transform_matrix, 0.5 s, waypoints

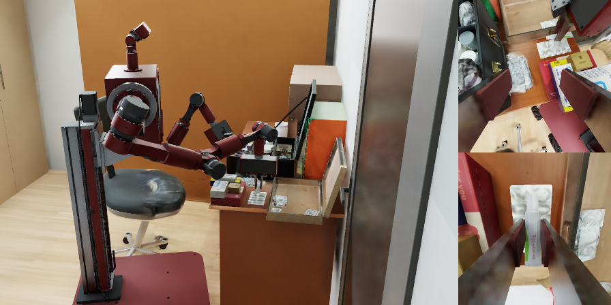R 518 32 59, 5 13 -99, 94 -33 0, 17. L 414 188 172, 49 -31 -81, -54 -84 -1, 58. Camera 129 -1766 887, 13 93 -34, 99 -14 0
right matrix: 0.331 0.942 0.047 0.518 0.933 -0.334 0.134 0.032 0.142 0.000 -0.990 0.059; gripper: 0.017
left matrix: 0.683 -0.538 0.494 0.414 -0.439 -0.843 -0.310 0.188 0.584 -0.005 -0.812 0.172; gripper: 0.058

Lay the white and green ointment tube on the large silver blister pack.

right matrix: 0.333 0.942 0.047 0.514 0.932 -0.337 0.132 0.036 0.140 0.000 -0.990 0.020; gripper: 0.013
left matrix: 0.683 -0.538 0.494 0.414 -0.439 -0.843 -0.310 0.188 0.583 -0.005 -0.812 0.172
